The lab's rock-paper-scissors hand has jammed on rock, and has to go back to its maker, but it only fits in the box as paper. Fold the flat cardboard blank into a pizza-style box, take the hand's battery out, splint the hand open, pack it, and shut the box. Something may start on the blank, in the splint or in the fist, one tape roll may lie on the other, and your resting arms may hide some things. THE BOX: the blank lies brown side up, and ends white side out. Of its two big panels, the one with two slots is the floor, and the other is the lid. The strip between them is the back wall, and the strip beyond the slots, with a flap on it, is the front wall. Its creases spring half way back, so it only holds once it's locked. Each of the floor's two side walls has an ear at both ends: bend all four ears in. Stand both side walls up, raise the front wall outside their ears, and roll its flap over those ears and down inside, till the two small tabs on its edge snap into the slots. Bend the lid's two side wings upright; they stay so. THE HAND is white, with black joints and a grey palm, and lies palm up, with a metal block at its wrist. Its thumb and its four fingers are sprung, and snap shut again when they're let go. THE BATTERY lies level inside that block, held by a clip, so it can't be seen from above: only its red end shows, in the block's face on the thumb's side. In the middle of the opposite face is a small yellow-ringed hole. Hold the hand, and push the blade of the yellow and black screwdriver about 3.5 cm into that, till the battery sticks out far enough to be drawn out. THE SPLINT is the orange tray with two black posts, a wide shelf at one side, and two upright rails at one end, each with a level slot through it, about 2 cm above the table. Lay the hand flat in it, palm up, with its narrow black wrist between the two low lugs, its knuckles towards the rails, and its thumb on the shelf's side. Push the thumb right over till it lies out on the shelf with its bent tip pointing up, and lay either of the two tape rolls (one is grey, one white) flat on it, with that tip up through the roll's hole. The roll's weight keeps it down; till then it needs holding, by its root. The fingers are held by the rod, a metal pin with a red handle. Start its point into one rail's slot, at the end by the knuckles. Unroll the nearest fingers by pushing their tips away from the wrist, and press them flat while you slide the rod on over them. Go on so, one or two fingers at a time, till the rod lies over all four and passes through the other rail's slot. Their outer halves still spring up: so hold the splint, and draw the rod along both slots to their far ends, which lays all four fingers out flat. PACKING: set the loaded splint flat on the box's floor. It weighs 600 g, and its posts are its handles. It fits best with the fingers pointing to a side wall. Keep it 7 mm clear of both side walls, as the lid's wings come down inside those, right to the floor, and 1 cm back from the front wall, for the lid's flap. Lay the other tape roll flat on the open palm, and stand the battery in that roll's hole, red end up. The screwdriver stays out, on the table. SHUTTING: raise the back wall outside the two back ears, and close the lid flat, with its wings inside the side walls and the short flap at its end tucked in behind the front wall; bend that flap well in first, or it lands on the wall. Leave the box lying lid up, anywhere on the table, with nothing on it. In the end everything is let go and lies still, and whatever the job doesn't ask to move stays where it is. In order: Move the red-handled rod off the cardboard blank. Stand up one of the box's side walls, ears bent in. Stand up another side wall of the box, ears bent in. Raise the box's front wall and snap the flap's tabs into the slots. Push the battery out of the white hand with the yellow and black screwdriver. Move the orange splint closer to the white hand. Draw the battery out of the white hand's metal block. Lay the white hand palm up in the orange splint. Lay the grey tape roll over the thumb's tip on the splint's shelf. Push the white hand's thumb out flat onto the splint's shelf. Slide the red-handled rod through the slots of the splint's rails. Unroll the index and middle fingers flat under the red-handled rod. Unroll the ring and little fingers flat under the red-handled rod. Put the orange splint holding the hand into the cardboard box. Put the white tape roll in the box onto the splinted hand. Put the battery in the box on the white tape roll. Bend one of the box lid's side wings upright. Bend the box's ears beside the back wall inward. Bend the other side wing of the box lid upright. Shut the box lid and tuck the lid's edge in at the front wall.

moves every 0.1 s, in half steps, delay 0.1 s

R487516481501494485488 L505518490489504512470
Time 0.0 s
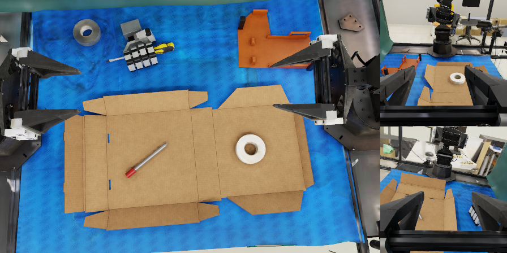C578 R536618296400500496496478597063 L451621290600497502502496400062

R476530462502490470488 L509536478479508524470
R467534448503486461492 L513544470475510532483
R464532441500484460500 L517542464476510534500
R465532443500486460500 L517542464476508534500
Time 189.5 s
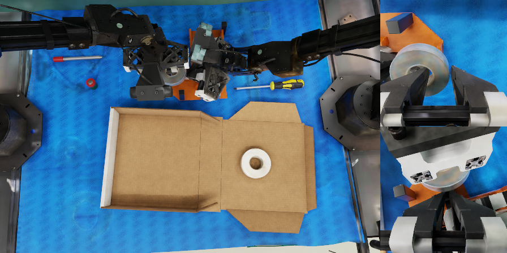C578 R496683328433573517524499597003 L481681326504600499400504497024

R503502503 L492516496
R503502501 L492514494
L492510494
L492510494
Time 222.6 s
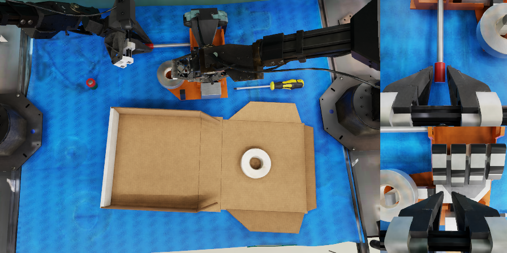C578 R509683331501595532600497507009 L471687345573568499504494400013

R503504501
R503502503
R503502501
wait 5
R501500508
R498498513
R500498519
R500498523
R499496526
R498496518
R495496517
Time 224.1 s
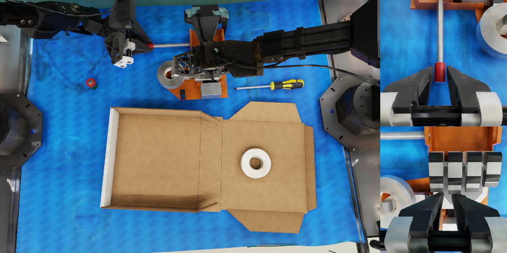C578 R510683333502595532600496507009 L471687345573569499504494400013

R495494521
R494494525
R494492530
R494492532
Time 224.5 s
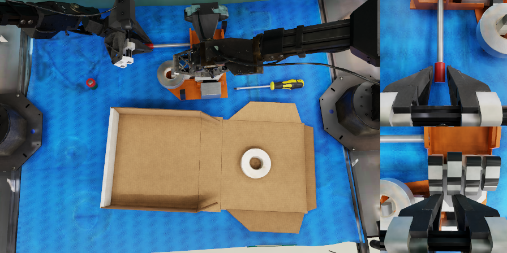C578 R510683334502595532600496508009 L471687345573569499504494400013

R495492527
R495492527
R492490526
R493490528
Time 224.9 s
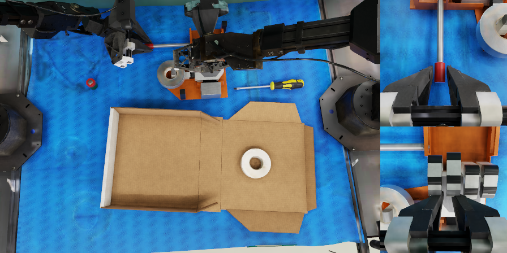C578 R510683337502595532600496507009 L471687345573569499504494400013

R493490528
R494490530
R494490524
R493492522
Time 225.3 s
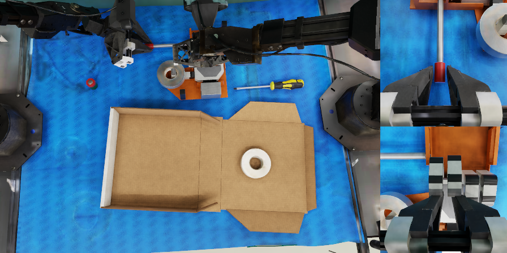C578 R510682340501595532600496507009 L471687345573569499504494400013

R494494524
R494494525
R493494528
R493492528
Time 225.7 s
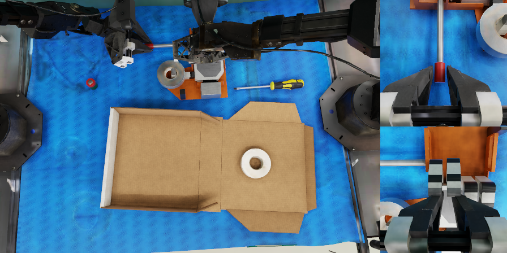C578 R510682342502595532600496507009 L471687345573569499504494400013

R493492522
R493494522
R494496524
R492496526
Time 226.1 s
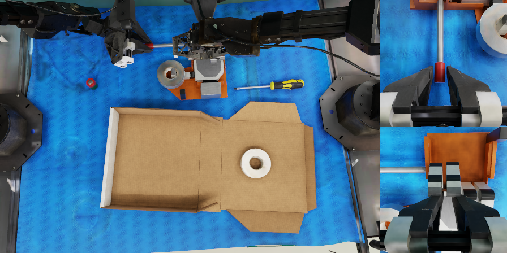C578 R510682345502595532600495507009 L471687345573569499504494400013

R491496529
R493496528
R494496524
R494496524
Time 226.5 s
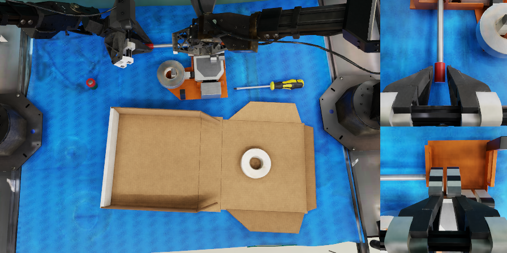C578 R509682347502595532600496507009 L471687345573569499504494400013

R494498525
R496500529
R494500530
R496502529
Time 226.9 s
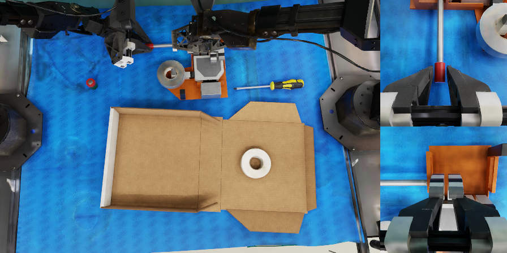C578 R509683349502595532600496507009 L471687345573569499504494400013

R499500526
R501502525
R499504528
R497506529
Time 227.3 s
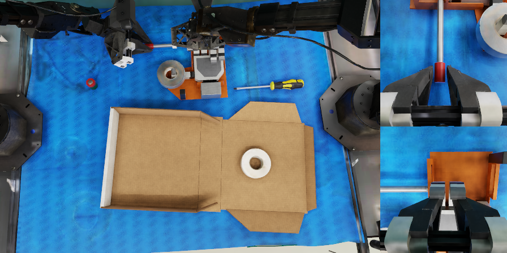C578 R509684352501595532600496507009 L471687345573569499504494400013

R497504527
R494502525
R493496522
R494498524501502504505
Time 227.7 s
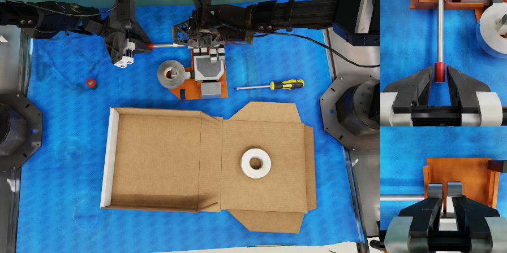C578 R509686354502595531600495507009 L471687345573569499504494400013

R493500528501502504505
R494502530
R494504530
R496504529
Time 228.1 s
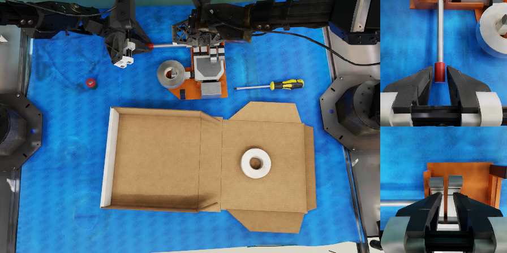C578 R509687355502595531600495507013 L471687345573569499504494400013

R496502525
R497500520
R500500517
R499500515
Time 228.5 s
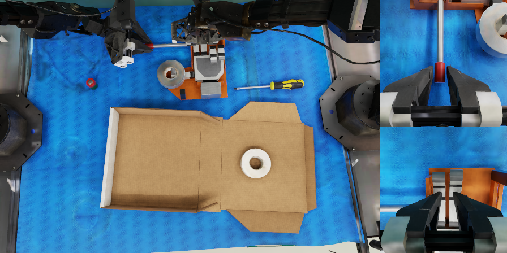C578 R508687357501595532600496507013 L471687345573569499504494400013

R499500515
R499500515
R500500500500500500500
R500500500
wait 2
R500498506
R499498509
R498498511
R498498511
R497498516501502502500
R498496518
R498496518
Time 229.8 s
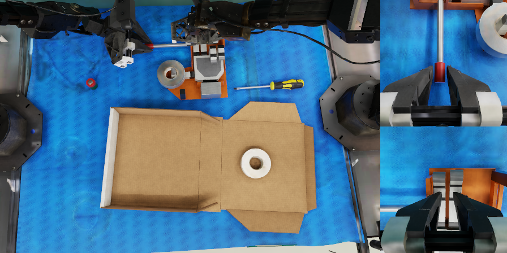C578 R508687357501595532600496508013 L471687345573569499504494400013

R499496515
R498498513
R498498513
R498498513
R498498513
R498498513
R498498513
R498498513 L507498502
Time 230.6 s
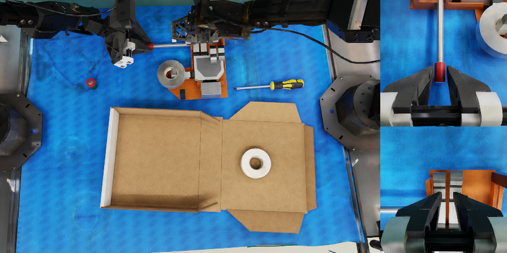C578 R508687358501595532600496507013 L471687345573569499504494400013

R498498513 L513500500
R500498511 L513500500
R500498506 L515500499
L517500500
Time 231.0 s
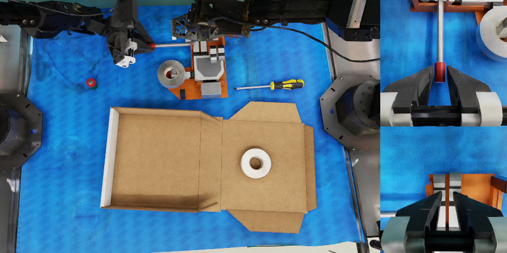C578 R508687359501595532600497506014 L472687345573568499504494400013

L515500499
R497498497 L515500499
R497498497 L516502498
R499498496 L515502499
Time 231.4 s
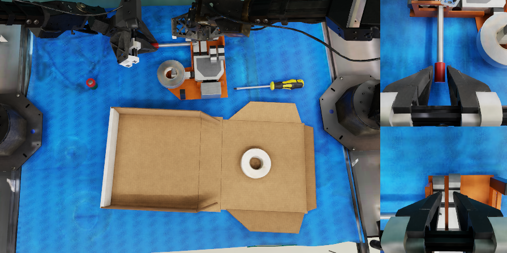C578 R508687360501595532600497506014 L474687345573568499504494400013

R499498496 L515502499
R497498497 L517500500
R499498496 L515502499
R499498496 L515500499
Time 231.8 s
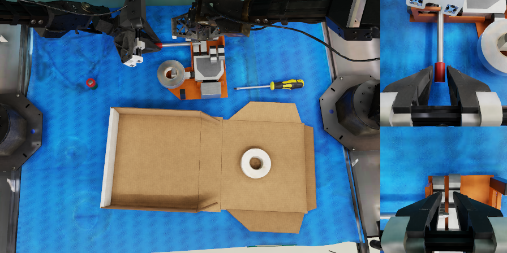C578 R508687360501595532600497506014 L477687345573568499504494400013

R499498496 L515502501
R499498496 L515500499
R497498497 L515500499
R499498496 L516502498501502502490
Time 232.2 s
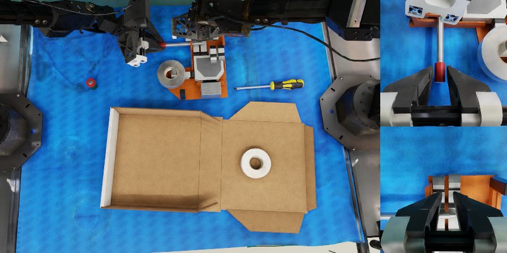C578 R508687360501595532600497506014 L479687345573568499504494400013

R499498496 L515502499
R499498496 L511500500
R499498496
R499498496
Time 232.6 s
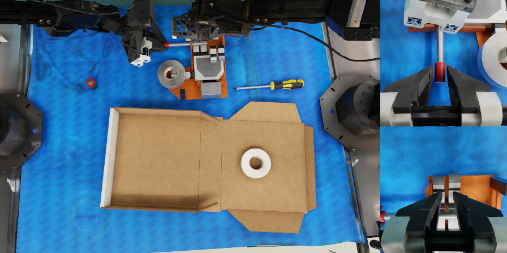C578 R508687360501595532600497506014 L481687345573568498503494400013

R499498496
R499498496
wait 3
R498478501 L497500499
R498460501
R496442501 L495500498
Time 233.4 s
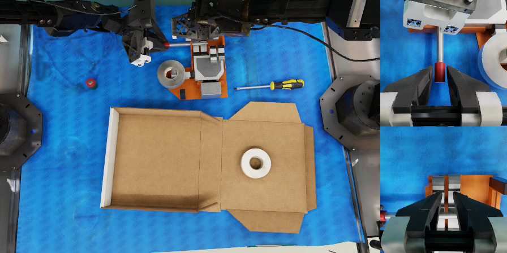C578 R509687359502595532600496506014 L481687345573569498503494400013

R493432505 L493500498500498500490
R497434497 L493502498
R499438492 L493500498
R509450471501500504496 L493500498
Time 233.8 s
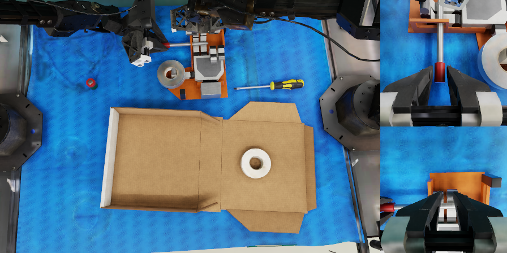C578 R509678359503595531600495506014 L482687345573569499504494400013

R515462452 L493500498
R525478427 L493500498
R532490418 L493500498
R526494436 L493500498
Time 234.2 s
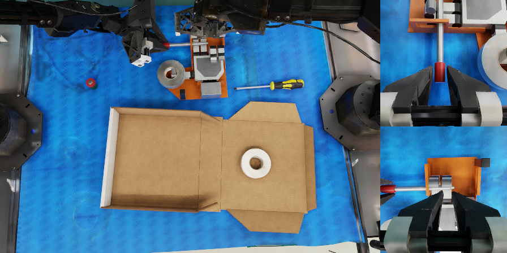C578 R512672351501595532600497505010 L482687345573569499504494400013

R527498439 L493500498
R534500435 L493500498
R528498441 L493500498
R525508444 L493500498
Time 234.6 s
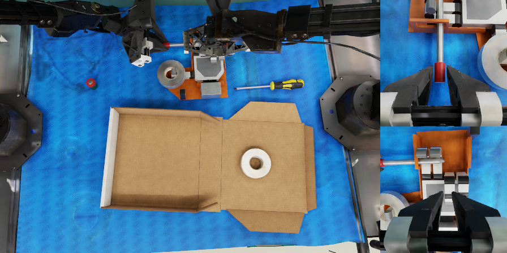C578 R517672340501595532600497505010 L482687345573569499504494400013

R525518451 L493500498
R520516465 L493500498
R512524481 L494500500
R509530490
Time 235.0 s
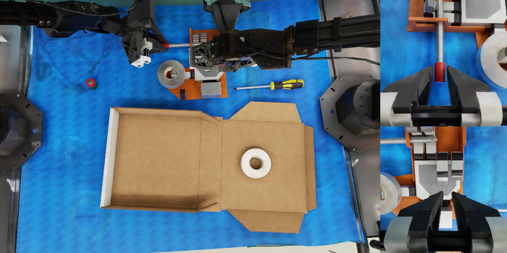C578 R519674333501595532600497506010 L481687345573569499504494400013

R508536493
R508534493
R507532495
R507530495
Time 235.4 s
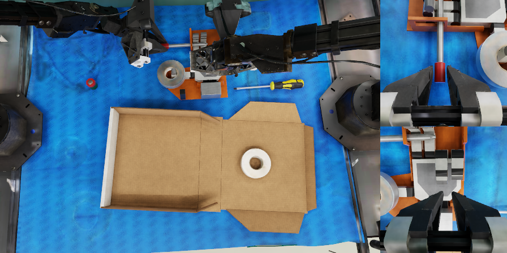C578 R519677333499595532600499506010 L481687345573569499504494400013

R509530495
R507530495
R507526495
R509526497
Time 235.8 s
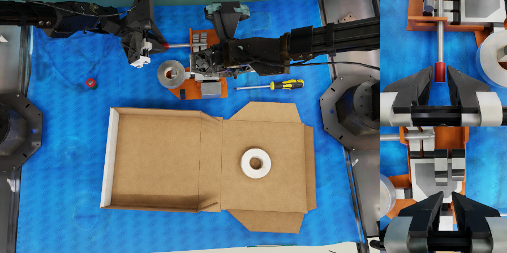C578 R519680333499595532600499506010 L481687345573569499504494400013

R509526497
R509522497
R509518495
R508514497
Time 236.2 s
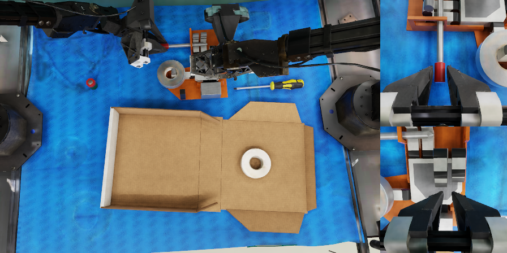C578 R519682333499595532600499506010 L481687345573569499504494400013

R507514495
R507514495
R507514495
R507512495
R507512495
R507512495
R507512495
R507512495
R506510498
R504506499
R502504499
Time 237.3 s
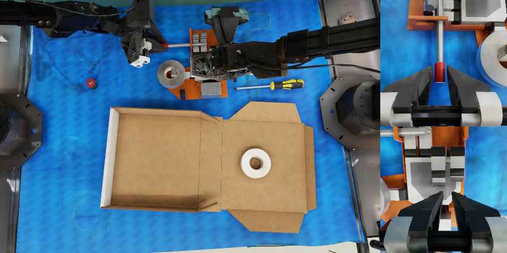C578 R520683332500595532600498506010 L481687345573569499504494400013

R504504499
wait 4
R499498504
R500498511
R500496517
R499496522
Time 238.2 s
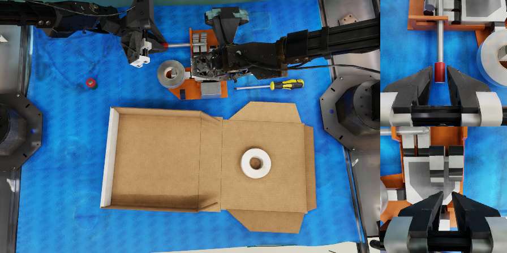C578 R520683332501595532600497507010 L481687345573569499504494400013

R498494524
R497494527500500500500
R495492527
R494492525
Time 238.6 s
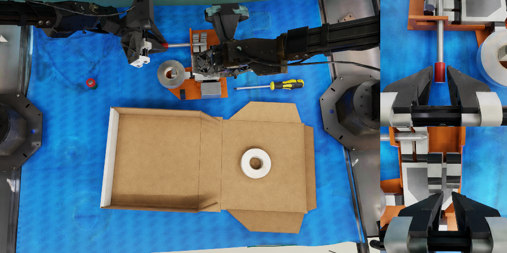C578 R521683335501595532600496508010 L481687345573569499504494400013

R492490526
R494490530
R494490532
R494490530
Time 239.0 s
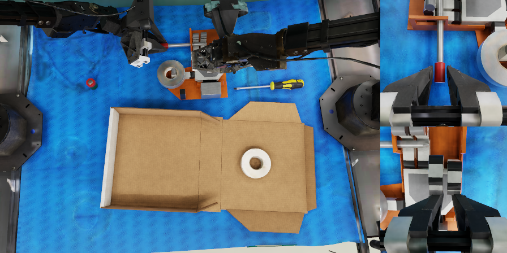C578 R521683337501595532600496509010 L481687345573569499504494400013

R494490532
R494490532
R494490532
R494490532
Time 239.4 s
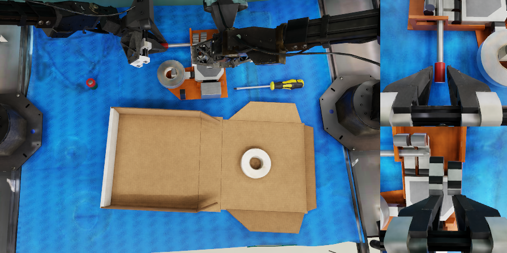C578 R520682340501595532600496509010 L481687345573569499504494400013

R494492532
R494492532
R492492531
R494494530
